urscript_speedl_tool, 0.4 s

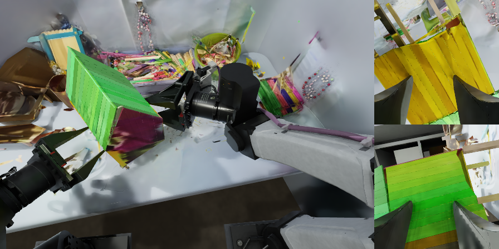R -64 375 232, -93 19 32, 14 98 -16, 54. L -189 384 148, 43 49 76, -57 -50 65, 54. Camera 557, 3 89 45, 100 -3 0

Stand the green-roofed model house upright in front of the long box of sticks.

speedl(in_tool([0.004, 0.045, 0.008, -0.03, 0.01, 0.00]), a=5) # right
rq_move(96) # right
speedl(in_tool([0.039, -0.025, 0.023, -0.02, -0.02, -0.02]), a=5) # left
rq_move(96) # left
